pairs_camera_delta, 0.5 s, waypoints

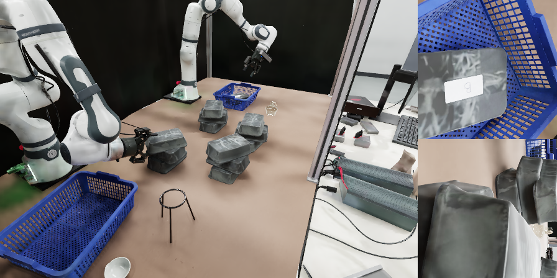R -237 23 960, 58 -7 81, 25 -93 -26, 88. L 285 -483 1632, -50 85 15, -70 -30 -64, 85. Camera 630, 0 -86 -51

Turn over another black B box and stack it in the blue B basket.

R: position x=+10 y=+0 z=+1 rotation rx=-0.5 ry=+2.3 rz=-0.9 | L: position x=-6 y=-8 z=-2 rotation rx=+1.3 ry=-1.0 rz=+0.0 grip=+1
